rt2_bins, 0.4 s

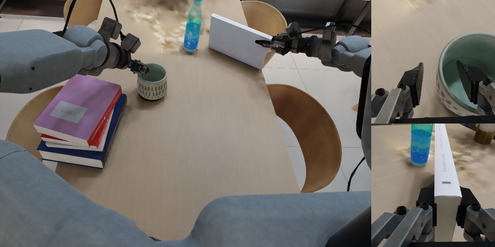R 777 -192 130, 59 73 -34, 80 -58 15, 19. L 661 231 85, 57 -40 -72, -57 -82 0, 39. Camera -25 193 693, 59 -12 -79, -7 -99 10

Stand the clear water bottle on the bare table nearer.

0 55 135 123 87 75 161 255 121 131 164 127 126 130 151
